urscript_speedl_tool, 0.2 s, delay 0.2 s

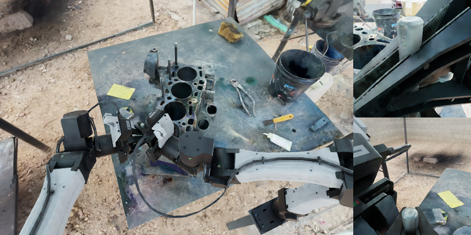R -100 468 265, -81 5 58, 58 1 81, 8. L -84 509 258, 93 18 32, 32 -1 -95, 9. Camera 773, 0 84 54, 100 0 0

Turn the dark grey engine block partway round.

speedl(in_tool([0.005, 0.004, 0.022, -0.05, 0.01, 0.00]), a=5) # right
rq_move(255) # right
speedl(in_tool([-0.001, -0.012, -0.020, -0.02, 0.00, 0.02]), a=5) # left
rq_move(255) # left
